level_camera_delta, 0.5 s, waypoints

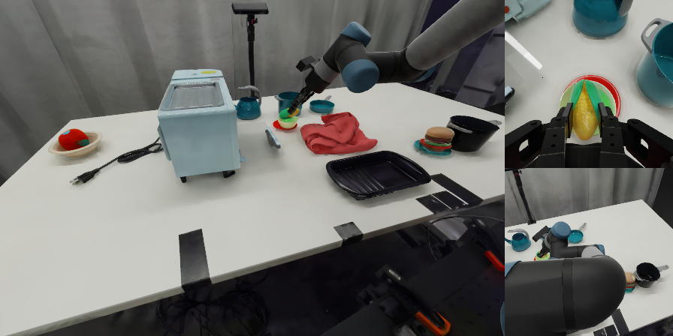R 149 291 754, -48 82 31, 55 0 83, 26. Camera 379, -2 60 80, 100 3 0

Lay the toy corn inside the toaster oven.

R439405433505460520474
